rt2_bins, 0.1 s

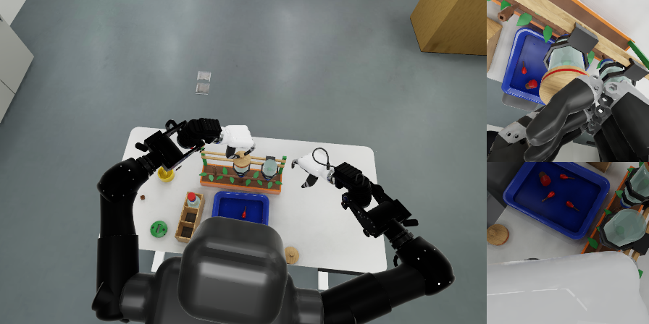R 414 -205 249, -20 43 -88, 88 47 3, 66, tips -37 117 193, -32 202 194, -41 131 146, -61 134 136, -82 139 129. L 471 -7 263, -35 -20 -91, 48 -88 1, 15, tips 52 115 185, 56 168 196, 56 125 144, 76 130 135, 97 134 126. Camera -5 -34 1180, 44 2 -90, 8 -100 2

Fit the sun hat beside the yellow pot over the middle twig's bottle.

0 128 128 128 128 128 128 61 128 128 128 128 128 128 128 128 128 128 128 128 128 128 128 128 128 126 128 128 128 255 128 128 128 128 128 128 128 128 128 128 128 128 128 128 128
